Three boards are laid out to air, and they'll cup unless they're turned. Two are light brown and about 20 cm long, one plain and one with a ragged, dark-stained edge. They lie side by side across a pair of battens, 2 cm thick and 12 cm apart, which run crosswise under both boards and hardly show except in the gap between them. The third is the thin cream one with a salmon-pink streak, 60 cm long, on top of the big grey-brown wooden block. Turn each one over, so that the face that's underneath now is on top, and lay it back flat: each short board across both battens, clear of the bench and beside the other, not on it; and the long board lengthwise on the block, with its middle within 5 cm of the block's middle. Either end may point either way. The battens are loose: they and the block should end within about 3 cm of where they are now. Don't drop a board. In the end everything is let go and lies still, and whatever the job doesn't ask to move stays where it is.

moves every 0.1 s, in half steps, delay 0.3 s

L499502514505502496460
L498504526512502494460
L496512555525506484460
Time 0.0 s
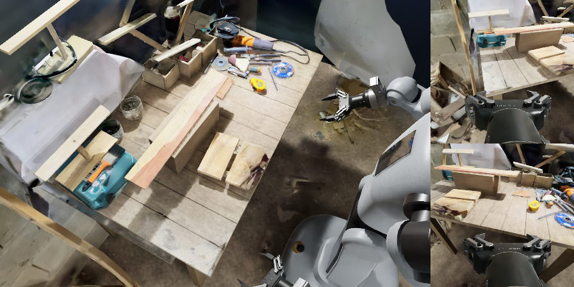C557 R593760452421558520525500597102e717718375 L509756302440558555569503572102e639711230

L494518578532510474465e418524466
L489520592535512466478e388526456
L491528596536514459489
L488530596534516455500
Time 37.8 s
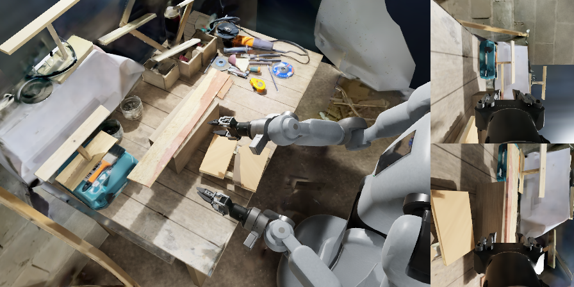C557 R484744422423549541457413522049e618748412 L471750361414500551500400500034e586742246

hold
R500496500
hold
hold
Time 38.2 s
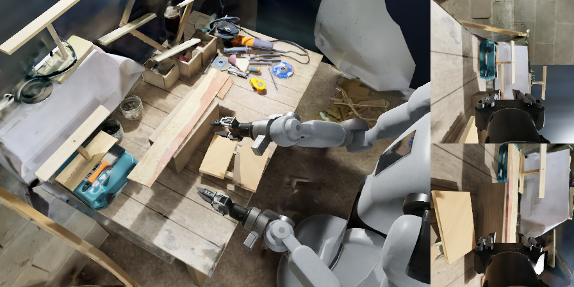C557 R484744421423549541457413522050e619749411 L471750361414500551500400500034e586742246

hold
hold
hold
hold
hold
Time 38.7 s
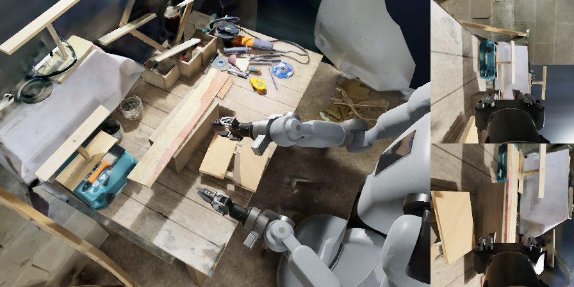C557 R484744421423549541457413522050e619749410 L471750361414500551500400500034e586742246

hold
hold
hold
hold
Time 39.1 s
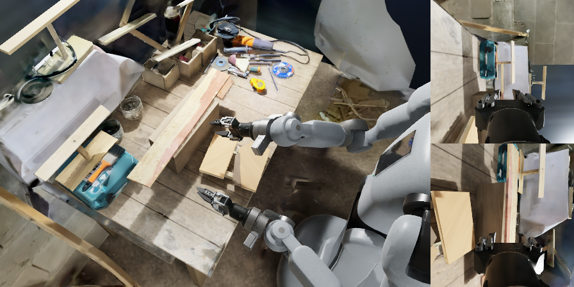C557 R484744421423549541457413522050e619749410 L471750361414500551500400500034e586742246

hold
hold
hold
hold
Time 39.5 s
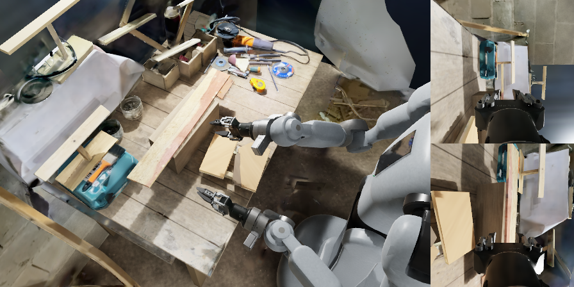C557 R484744421423549541457413522050e619749410 L471750361414500551500400500034e586742246

done
